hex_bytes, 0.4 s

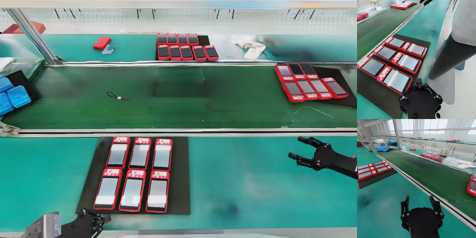R 381 455 198, -66 39 64, 70 0 72, 70. L -196 522 9, 73 60 33, 41 1 -91, 0. Camera 560, 1 83 56, 100 -1 0

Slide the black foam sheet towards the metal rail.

80080080080080080001678775D736798726856FFF
